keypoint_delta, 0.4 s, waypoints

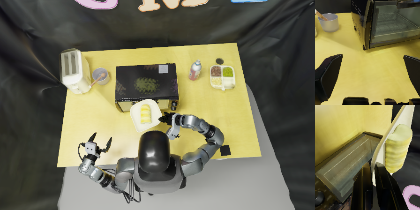R 6 883 241, -74 64 22, -63 -77 11, 4. L -293 967 171, 31 25 92, 95 -5 -31, 82. Camera 1149, -1 94 34, 100 1 0

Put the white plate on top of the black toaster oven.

R479516599519497545527504552 L500500500
